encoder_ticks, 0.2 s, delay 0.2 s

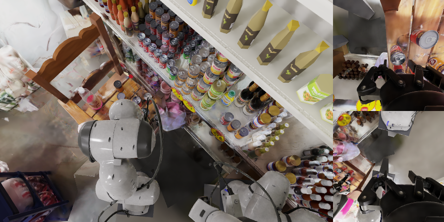R joints 60 -72 31 -158 32 92 -32, -68 -22 456, -2 9 -100, -98 -21 0, 72. L joints -1 14 3 -157 -63 172 101, 357 341 118, 9 -10 -99, 62 79 -3, 72. Camera 72 133 1335, 30 2 -95, 8 -100 0
2729,1224,2401,253,2411,3100,1684,72,2036,2209,2080,258,1329,4008,3197,72

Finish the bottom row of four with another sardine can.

2729,1224,2401,253,2410,3100,1684,71,2053,2213,2063,261,1293,4027,3235,72
